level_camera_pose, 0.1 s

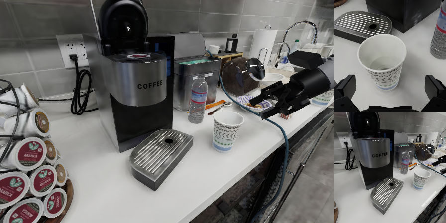R 262 213 415, -79 61 10, 17 5 98, 85. Camera 357, 0 48 88, 100 -1 0
R566553354421561510517505598085

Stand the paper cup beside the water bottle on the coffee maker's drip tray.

R564555350419557508510500600085
